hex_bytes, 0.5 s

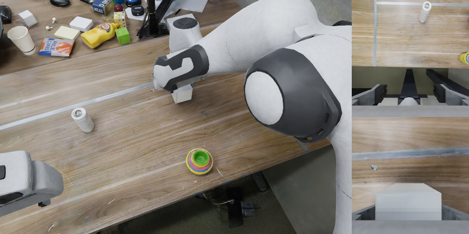R 19 694 554, -2 100 -1, 94 3 33, 65. L -289 452 76, 2 100 -3, 93 -1 36, 78. Camera 752, 0 85 52, 100 0 0

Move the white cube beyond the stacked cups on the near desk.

8087E48B87F57F28013B3800800800800800800000
